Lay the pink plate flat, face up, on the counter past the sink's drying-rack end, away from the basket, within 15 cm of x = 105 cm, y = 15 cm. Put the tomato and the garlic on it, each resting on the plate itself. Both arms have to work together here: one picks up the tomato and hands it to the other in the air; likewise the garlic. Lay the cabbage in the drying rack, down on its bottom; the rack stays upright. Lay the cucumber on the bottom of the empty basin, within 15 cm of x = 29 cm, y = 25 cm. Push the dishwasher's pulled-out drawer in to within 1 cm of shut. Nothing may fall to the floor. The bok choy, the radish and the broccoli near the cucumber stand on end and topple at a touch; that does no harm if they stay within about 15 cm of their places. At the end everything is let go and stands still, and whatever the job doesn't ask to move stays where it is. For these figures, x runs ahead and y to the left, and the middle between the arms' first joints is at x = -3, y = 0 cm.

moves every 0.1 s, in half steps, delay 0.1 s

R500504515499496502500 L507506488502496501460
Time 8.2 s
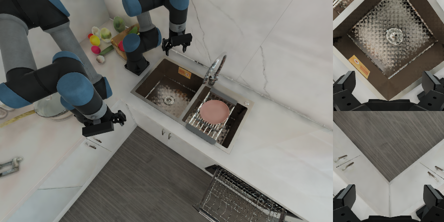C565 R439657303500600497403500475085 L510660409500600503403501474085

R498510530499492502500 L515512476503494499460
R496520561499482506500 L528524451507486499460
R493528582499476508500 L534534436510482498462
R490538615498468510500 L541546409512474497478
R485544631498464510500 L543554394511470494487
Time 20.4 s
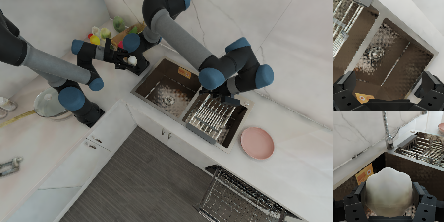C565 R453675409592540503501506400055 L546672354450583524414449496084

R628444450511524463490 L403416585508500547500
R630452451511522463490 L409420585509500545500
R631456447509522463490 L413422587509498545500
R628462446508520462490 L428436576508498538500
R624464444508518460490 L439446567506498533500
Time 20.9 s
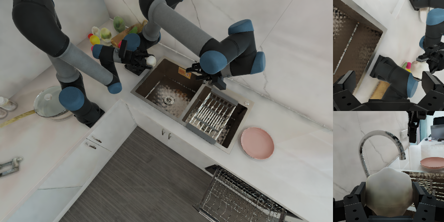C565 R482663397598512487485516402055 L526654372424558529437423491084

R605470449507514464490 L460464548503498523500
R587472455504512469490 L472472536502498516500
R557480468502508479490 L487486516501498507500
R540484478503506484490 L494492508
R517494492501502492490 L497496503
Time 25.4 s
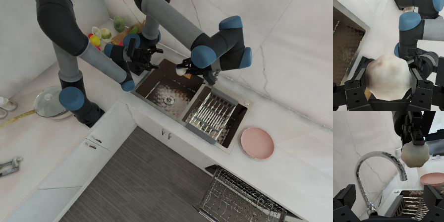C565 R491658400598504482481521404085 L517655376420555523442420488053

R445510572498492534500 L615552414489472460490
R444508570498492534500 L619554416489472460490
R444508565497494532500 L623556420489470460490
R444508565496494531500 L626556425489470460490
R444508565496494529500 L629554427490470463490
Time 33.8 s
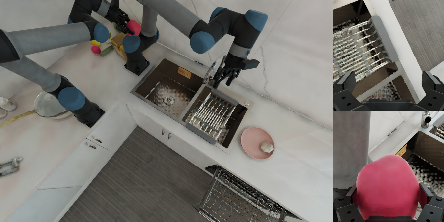C565 R452653449570570511512503401070 L560655354480591464415465460085

R582540446507498475490 L390458603502520525500
R580542450506496476490 L393468608502518527500
R575544452504498476490 L398492617501518529500
R575544452506496476490 L402504621503518529500
R571544452504498476490 L413528626504518532500
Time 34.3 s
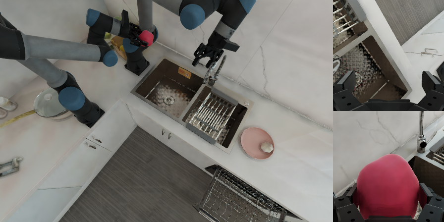C565 R471661437583554517516506402070 L536648377456585470419449472085

R570542454504498476490 L420538627503516534500
R567540455502498475490 L430556627502514536500
R568540453504496476490 L438564626502514536500
R566540452504496476490 L451564610504512532500
R565542450505496474490 L461560596503510529500
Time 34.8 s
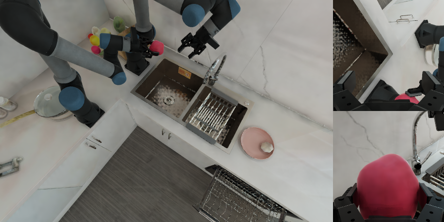C565 R486669427591535521520506402069 L519658406432571480432429480085

R564542451503498473490 L473544567501506522500
R563544449505496474490 L481532549499504517500
R550536460504498480490 L492516523501500507500
R536530467502498486490 L497510512
R517516486501500494490 L499504502
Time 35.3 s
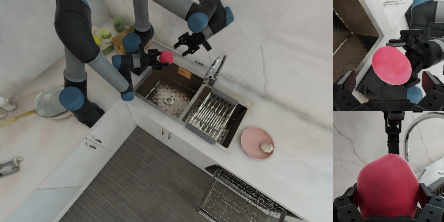C565 R499676417596515525524505403069 L514665418423561483442421482085

R508510492
R501504498
R501504498
R501504498
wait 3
L498504499504498502500
L494506498506494502500
L489512495514490504500
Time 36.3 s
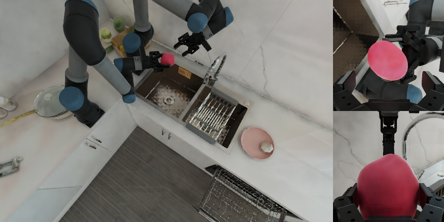C565 R501678416596513525524505403069 L514666418422561483442421480085

L485516494518486503500
L480520491524482504500
L477522492524480504500
L470526489518486503500
L465528489510492502500
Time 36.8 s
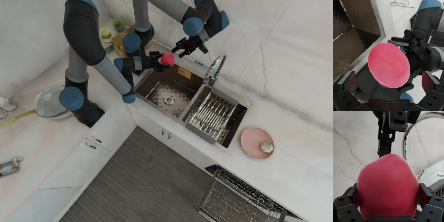C565 R501678416596513525524505403069 L510670417423561483449424461085

L459530489
L458530491
L465526491
L471520492
L479514493
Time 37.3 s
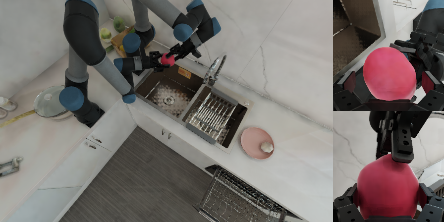C565 R501678416596513525524505403069 L501677415423561483450425457085

L481512494
L489508495
L494502498
L498500499500502500482
L498500499500502500482
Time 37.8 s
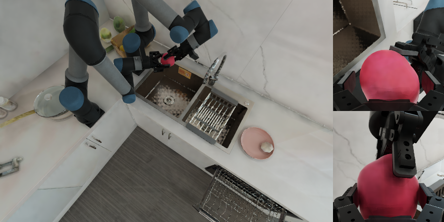C565 R501678416596513525524505403069 L499679414423561483450425457084

L499500497500502500484
L500498500
L502498501
hold
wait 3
R500498500500500500516 L502498501501500498460
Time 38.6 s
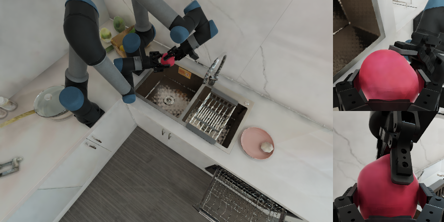C565 R501678415596513525524505403069 L499679414422561483450424457068

R500498500500500500516 L502498501500500500460
R500500500500500500516 L502498501500500500460
R500500500500500500511
R482496497 L514488502
R466494494 L529478504
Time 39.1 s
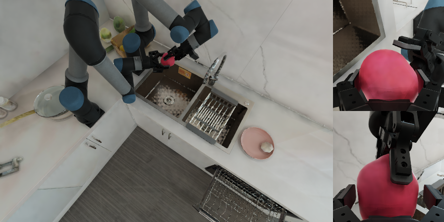C565 R501678415596513525524505403085 L499679414422561483450424457066

R442484503499496502500 L548462499500500496490
R433476515498494504500 L554454495501498494490
R419460548496488509500 L553448462501496483490
R413450571494486513500 L546450433501492477490
R402442591491482516500 L547448396502490466490
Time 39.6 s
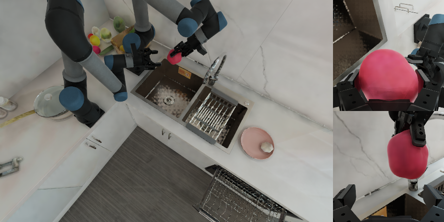C565 R487673419594518528528504404085 L509670411427566482446428456066

R398442591489482515500 L553444381501490463490
R393448591487482514500 L561448367501490463490
R390452590486482513500 L566456367502488466490
R387462591482480516460 L575472367503486467490
R387468591480478517460 L580482369502486466490
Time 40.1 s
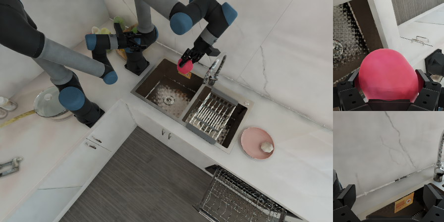C565 R463662440586532539541500409084 L523659384450584478432446450066

R386482593479478519462 L589500373501486468490
R384492594476478520478 L593512379500484470490
R382508593475478522493 L603530387499482471490
R383518591473480523500 L608540396499482471490
R383534585473482523500 L614552407498482473490
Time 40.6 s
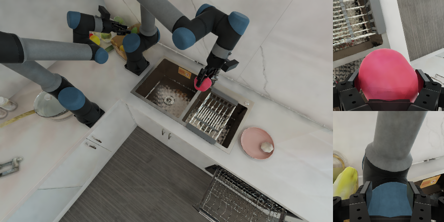C565 R437661461572554544557491418045 L544661357476593473428464440066

R383540580472484525500 L617558415498482473490
R382554571472488525500 L619566425498480473490
R383562565472490525500 L619570429498480473490
R383574559473492523500 L620574434498480473490
R385578555473494523500 L622574435498482473490
